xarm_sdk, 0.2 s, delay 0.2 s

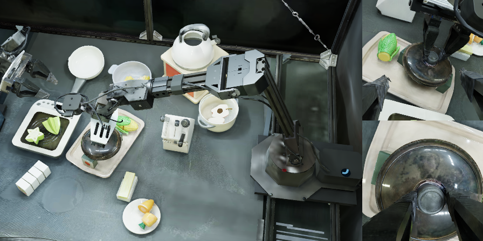R -10 60 78, -1 35 -94, 100 1 0, 25. L 55 195 188, -10 -93 -36, -94 -4 35, 63. Camera -675 -269 1219, 55 8 -83, 15 -99 0
right.set_servo_cartesian([-10.3, 59.6, 78.0, -179.9, -20.4, 90.6])
right.set_gripper_position(340)
left.set_servo_cartesian([55.4, 194.9, 187.7, 135.3, -60.0, -47.1])
left.set_gripper_position(842)

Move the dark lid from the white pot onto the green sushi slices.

right.set_servo_cartesian([-10.4, 59.4, 84.1, -179.8, -20.6, 90.6])
right.set_gripper_position(849)
left.set_servo_cartesian([55.2, 194.9, 187.9, 135.2, -60.0, -47.0])
